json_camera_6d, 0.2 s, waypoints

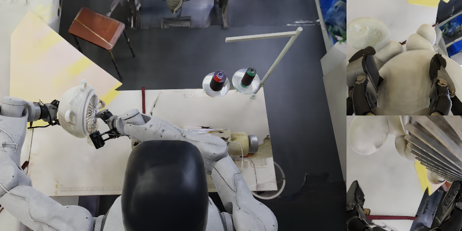R -307 44 1274, -66 6 75, -39 -88 -27, 120. L -474 -11 1278, 54 2 84, 21 -97 -11, 73. Camera 1394, 0 -31 -95
{"right": {"position": [-0.307, 0.044, 1.274], "rotation": [-0.648, 0.467, -0.602, -0.387, -0.882, -0.268], "gripper": 0.120}, "left": {"position": [-0.474, -0.011, 1.278], "rotation": [-0.813, -0.235, 0.533, 0.207, -0.972, -0.112], "gripper": 0.073}}

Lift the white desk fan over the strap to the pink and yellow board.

{"right": {"position": [-0.316, 0.049, 1.263], "rotation": [-0.626, 0.469, -0.623, -0.392, -0.880, -0.269], "gripper": 0.120}, "left": {"position": [-0.459, -0.019, 1.269], "rotation": [-0.784, -0.250, 0.568, 0.211, -0.968, -0.134], "gripper": 0.071}}
